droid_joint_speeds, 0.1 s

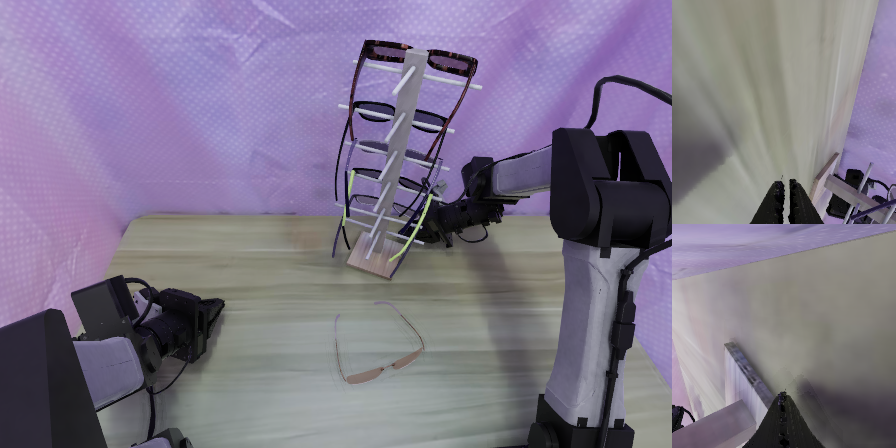R joints -6 130 83 -33 -53 11, 438 -134 16, 17 79 -59, -14 -58 -81, 0. L joints 26 75 12 13 43 -61, 267 228 44, 72 -42 -55, 56 -11 82, 6. Camera -50 71 587, 67 -8 -74, -7 -100 4

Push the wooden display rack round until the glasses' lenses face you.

[0.00, 0.01, 0.09, -0.27, 0.04, -0.15, 1.00, 0.00, 0.00, 0.00, 0.00, 0.00, 0.00, 0.94]
